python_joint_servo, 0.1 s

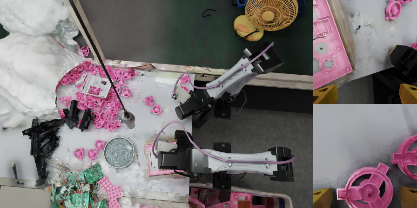R joints 32 74 28 -38 20 61, 184 -110 16, 27 -23 -94, -51 -86 7, 67. L joints 2 69 56 -67 28 1, 219 93 158, 17 -46 -87, -6 -89 46, 62. Camera 295 203 1088, 2 -27 -96, -100 -8 0
right.servo_j([0.565, 1.285, 0.487, -0.668, 0.347, 1.072])
right.gripper.move(0.067)
left.servo_j([0.038, 1.210, 0.986, -1.176, 0.482, 0.010])
left.gripper.move(0.062)

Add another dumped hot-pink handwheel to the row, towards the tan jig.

right.servo_j([0.570, 1.274, 0.490, -0.665, 0.388, 1.084])
right.gripper.move(0.068)
left.gripper.move(0.063)
